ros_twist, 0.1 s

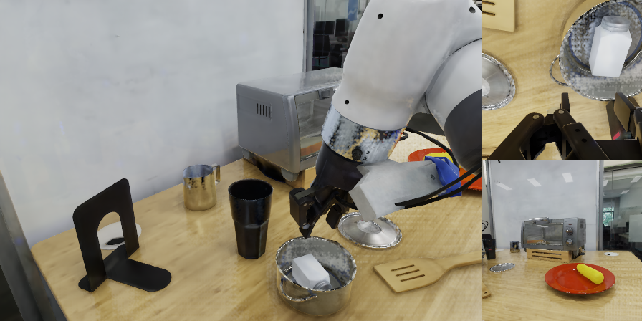R 546 202 93, 29 -8 -95, 25 97 -1, 50. Camera 299 560 396, 71 -58 -41, -64 -77 -2

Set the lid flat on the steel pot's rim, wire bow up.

twist: {linear: {x: 0.013, y: -0.145, z: -0.007}, angular: {x: 0.00, y: 0.22, z: 0.35}}
gripper: {position: 0.050}
